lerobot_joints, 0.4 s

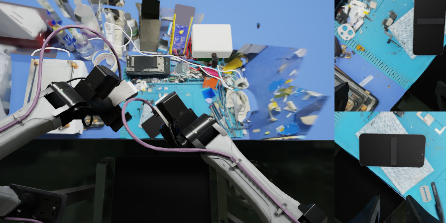R joints 50 123 108 -55 0 -1, 319 -20 134, 20 26 -94, 77 -64 0, 26. L joints -34 106 84 -49 3 6, 345 158 140, 24 -24 -94, -65 -76 3, 89. Camera 182 -27 818, 26 5 -97, 18 -98 0
{"right_j1.pos": 49.9, "right_j2.pos": 123.0, "right_j3.pos": 107.7, "right_j4.pos": -55.4, "right_j5.pos": -0.4, "right_j6.pos": -0.6, "right_grip.pos": 29, "left_j1.pos": -33.9, "left_j2.pos": 105.6, "left_j3.pos": 83.9, "left_j4.pos": -48.7, "left_j5.pos": 3.4, "left_j6.pos": 5.7, "left_grip.pos": 99}

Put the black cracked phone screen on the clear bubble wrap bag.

{"right_j1.pos": 49.9, "right_j2.pos": 123.5, "right_j3.pos": 108.4, "right_j4.pos": -55.5, "right_j5.pos": -0.3, "right_j6.pos": -0.7, "right_grip.pos": 30, "left_j1.pos": -33.9, "left_j2.pos": 105.6, "left_j3.pos": 83.9, "left_j4.pos": -48.7, "left_j5.pos": 3.4, "left_j6.pos": 5.7, "left_grip.pos": 100}
